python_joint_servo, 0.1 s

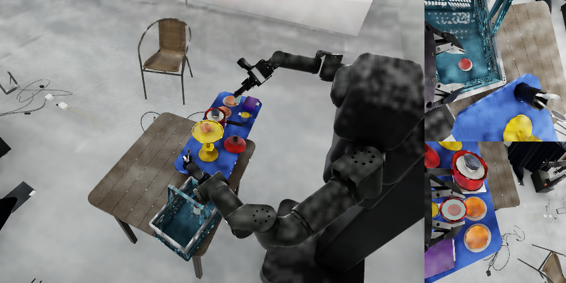R joints -37 -60 34 -83 -108 51 -32, 557 -378 270, 58 14 -80, -14 -95 -27, 48. L joints -67 52 -89 -89 94 47 19, 509 240 152, 36 -18 -92, -42 -91 1, 63. Camera 228 750 1192, 26 -60 -75, -92 -39 0
right.servo_j([-0.653, -1.041, 0.586, -1.451, -1.880, 0.887, -0.558])
right.gripper.move(0.048)
left.servo_j([-1.163, 0.908, -1.552, -1.549, 1.639, 0.820, 0.330])
left.gripper.move(0.063)

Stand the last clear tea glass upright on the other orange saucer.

right.servo_j([-0.712, -1.015, 0.620, -1.391, -1.797, 0.911, -0.576])
right.gripper.move(0.003)
left.servo_j([-1.165, 0.865, -1.558, -1.480, 1.652, 0.847, 0.329])
left.gripper.move(0.062)
